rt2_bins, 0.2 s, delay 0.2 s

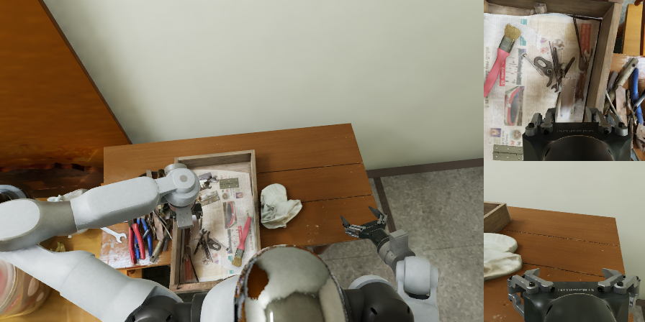R 305 -346 125, 80 19 -57, 25 -97 1, 102. L 308 210 121, -1 4 -100, -14 99 4, 47. Camera -1 56 1182, 44 -3 -90, -6 -100 0

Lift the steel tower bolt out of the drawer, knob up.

0 128 128 128 128 128 128 0 128 127 127 131 127 124 137
